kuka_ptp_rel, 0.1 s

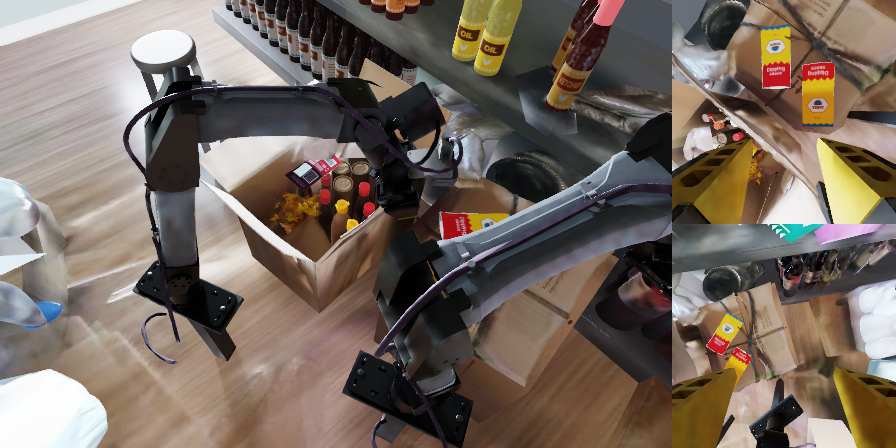R joints -46 76 97 -82 -5 -9, 202 -421 652, 40 -28 -87, -58 -81 0, 93. L joints -49 105 93 -51 0 21, 292 -109 512, 29 -34 -89, -91 -37 -16, 61. Camera -202 -189 1094, 53 24 -82, 42 -91 0

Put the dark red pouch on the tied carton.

L: PTP_REL {A1 0.53, A2 -1.61, A3 -1.69, A4 0.96, A5 -1.63, A6 0.73}
L: GRIP(59.9)
